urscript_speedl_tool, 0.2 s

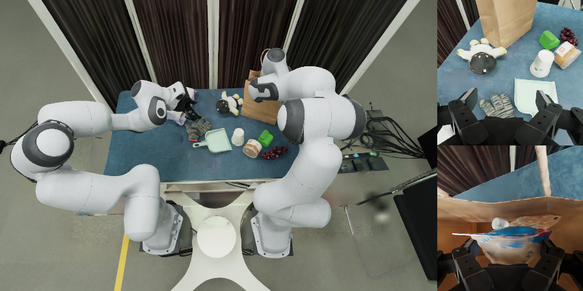R 252 969 820, 9 95 29, 93 2 -37, 77. L -95 941 673, 64 73 24, 35 -1 -94, 80. Camera 1159, 1 89 46, 100 -1 0

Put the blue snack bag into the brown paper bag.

speedl(in_tool([-0.010, 0.004, 0.002, 0.00, 0.00, 0.00]), a=5) # right
rq_move(7) # right
speedl(in_tool([0.000, 0.000, 0.000, 0.00, 0.00, 0.00]), a=5) # left
rq_move(16) # left
